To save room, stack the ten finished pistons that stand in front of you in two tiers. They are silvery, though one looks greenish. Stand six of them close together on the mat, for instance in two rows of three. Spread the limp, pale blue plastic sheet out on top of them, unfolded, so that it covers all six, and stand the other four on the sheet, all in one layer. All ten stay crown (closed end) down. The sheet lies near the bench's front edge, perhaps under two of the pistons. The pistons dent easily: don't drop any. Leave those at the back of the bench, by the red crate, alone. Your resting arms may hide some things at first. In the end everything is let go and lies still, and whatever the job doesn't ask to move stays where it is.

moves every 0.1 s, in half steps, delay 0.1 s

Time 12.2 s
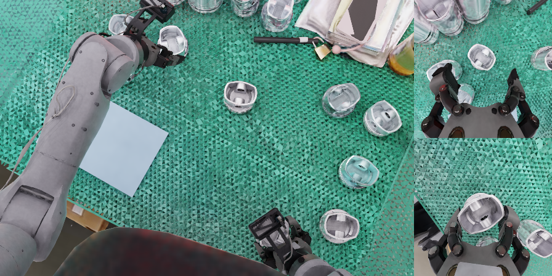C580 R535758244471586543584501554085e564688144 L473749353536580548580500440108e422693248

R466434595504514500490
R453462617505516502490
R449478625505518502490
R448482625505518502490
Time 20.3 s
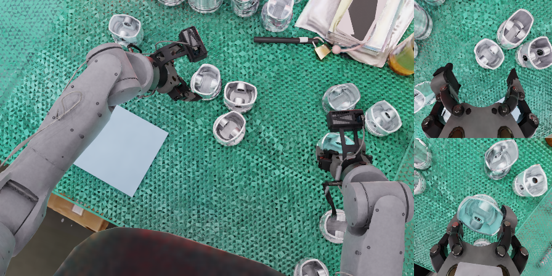C580 R565750296494585553599500511077e558700184 L483750335550581532552502414107e411691248

R392482591503472501490 L406498496494452502500
R393482590503474501490 L407500497494452502500
R412486572503480501490 L409502499496452501500
R432486558503484501490 L408502499496452501500
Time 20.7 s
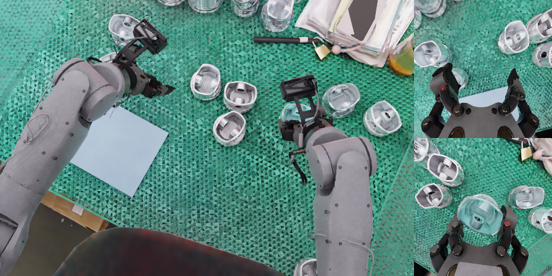C580 R544748311484584551596501529077e555699199 L463749336534582546579501439107e405694237

R467492532502492499490 L413502497494454500500
R489490515 L416502498494454500500
R500494504 L435502497496464500500
R501496504 L454502496497474499500
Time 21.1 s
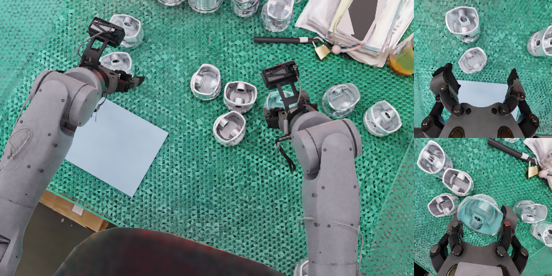C580 R540747315483584551595500532077e553698204 L444749337517584552594501467107e403694231

R501496504 L481502496497486499500
R501496504 L500504496
R501496502 L509504495
L509502496
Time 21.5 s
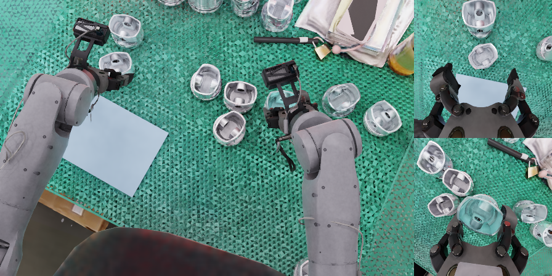C580 R540747315483584551595500532077e553698204 L441749337514584552596501473107e404695230

L509502496
L509502496
L507502497
L504502499
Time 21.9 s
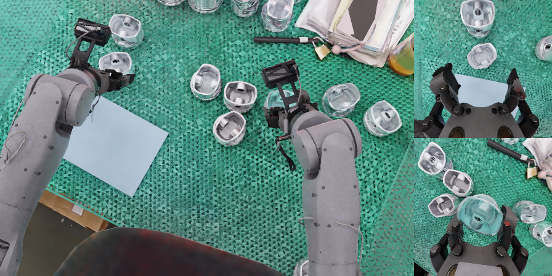C580 R540747315483584552595500532077e553698204 L442749337514584552596500473107e404695230

hold
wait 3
R498524505 L504524516
R497546510 L507546529
R494562511 L509564535
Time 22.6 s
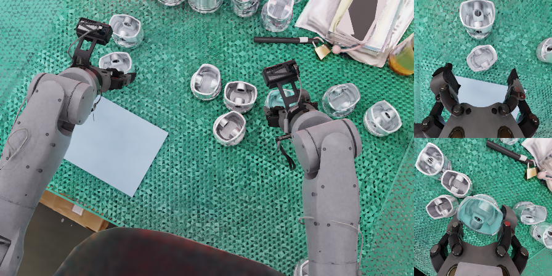C580 R541751316483584552595500531077e553698205 L442754340514584552596500473107e405695232

R491560516 L512570536
R492552514 L509558522
R494544511 L506540510
R495532508 L504520505500502500460
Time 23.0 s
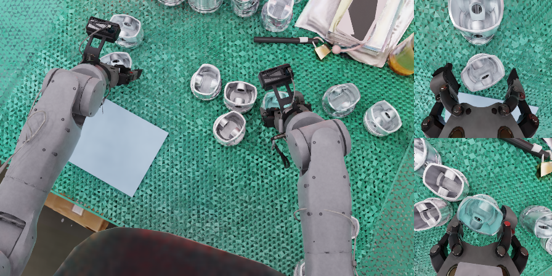C580 R540762319483584552595500531077e552697208 L443765345514584552596500473107e409695238

R493524505 L504506500500502500460
R495514504 L504500499500502500460
R494510502 L503500497500502500461
R496504501500498500514 L503500497500502500461
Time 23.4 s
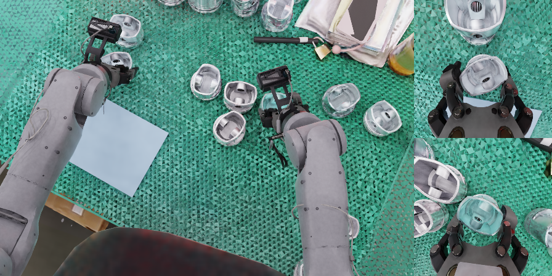C580 R540766319483584552595500531077e551696209 L444766345515584552596500472079e410695238

R496500501500498500513 L502500499500500500461
R497498503500498500511 L504472494500502500490
L504444488
R501478487 L530418473502516499490
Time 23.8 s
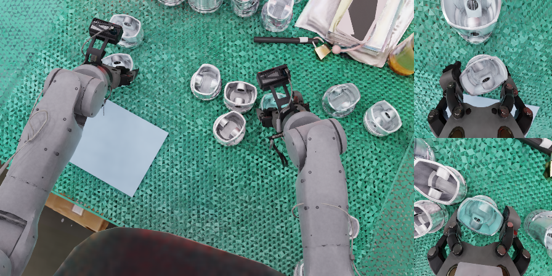C580 R540765320483584552595500532089e552697208 L445761343515585551596500471079e408695237

R505452474 L555412453502530499490
R523436444500506500519 L585442437502542499490
R536434415500510500519 L599472430502548499490
R548460391500514500511 L607490422500550500490
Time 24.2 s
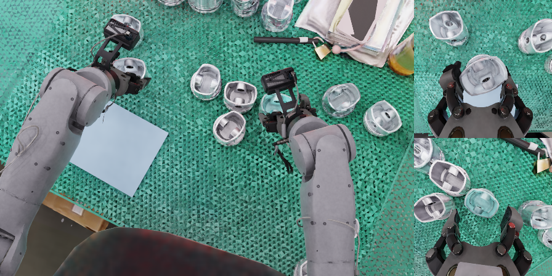C580 R543753310484584552596500529106e553699198 L460749331529584545584500446079e405694233

R555482380500518500500 L606490425500550500490
R555502371497518499500 L604490425500550500490
R555506371497518499500 L606488429502550499490
R555506370497518499500 L584486446502540499490
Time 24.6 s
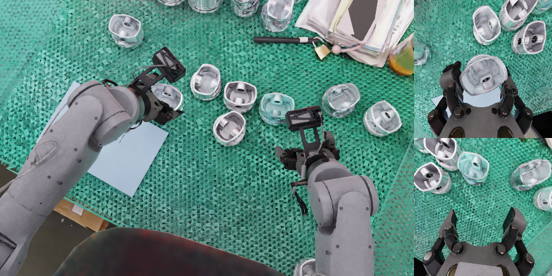C580 R554749288491583555599500517107e556700174 L482748315543585532559500419079e405695233

R555504370498518501500 L564488460502528499490
R553506370496518501500 L534492483501514497490
R555506371496520500500 L515494494
R554504372497520499500 L501496504
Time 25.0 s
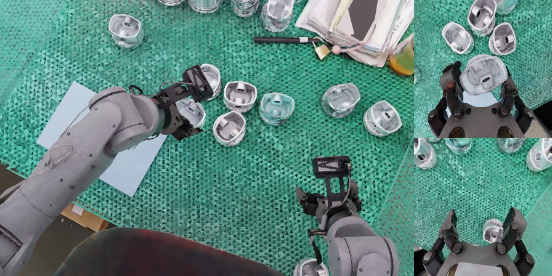C580 R565749264498583556600501503107e555694151 L490747310547584526548500412079e406695235

R552506373496518500500 L501496504
R541506394496514500500 L501496504
R533506419496510500500 L501496504
R514504454498506501500 L501496504
